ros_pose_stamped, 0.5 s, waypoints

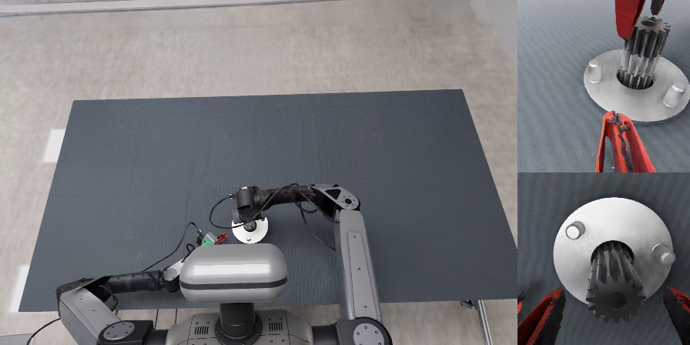R 375 -6 89, 6 2 -100, 17 -99 -1, 65. L 326 87 48, 65 -67 -35, -72 -70 1, 0. Camera 74 -44 1205, 40 0 -92, -3 -100 -1
right_pose: {position: {x: 0.3748, y: -0.0065, z: 0.0894}, orientation: {x: -0.996, y: -0.085, z: -0.029, w: 0.006}}
right_gripper: {position: 0.0648}
left_pose: {position: {x: 0.3257, y: 0.0868, z: 0.0481}, orientation: {x: 0.758, y: -0.318, z: 0.523, w: 0.225}}
left_gripper: {position: 0.0000}

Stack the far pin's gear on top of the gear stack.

right_pose: {position: {x: 0.3744, y: -0.0185, z: 0.1094}, orientation: {x: -0.996, y: -0.082, z: -0.024, w: 0.004}}
right_gripper: {position: 0.0663}
left_pose: {position: {x: 0.3256, y: 0.0859, z: 0.0531}, orientation: {x: 0.756, y: -0.316, z: 0.528, w: 0.224}}
